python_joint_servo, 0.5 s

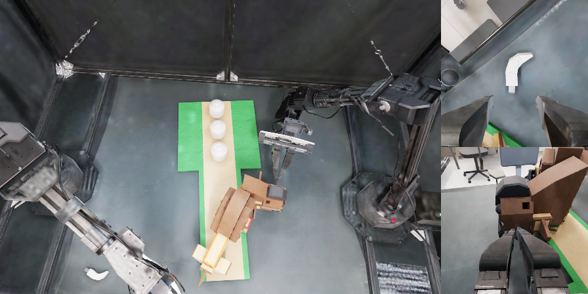R joints -41 23 27 56 97 -146, 38 -160 105, -95 18 -25, 19 98 -1, 0. L joints -35 23 3 2 65 92, -251 108 55, 2 0 -100, 63 78 1, 47. Camera -260 -17 867, 44 2 -90, 8 -100 1
right.servo_j([-0.719, 0.396, 0.466, 0.979, 1.696, -2.552])
right.gripper.move(0.000)
left.servo_j([-0.603, 0.404, 0.048, 0.030, 1.134, 1.609])
left.gripper.move(0.047)

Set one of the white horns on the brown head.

left.servo_j([-0.605, 0.423, 0.080, 0.032, 1.070, 1.606])
left.gripper.move(0.046)
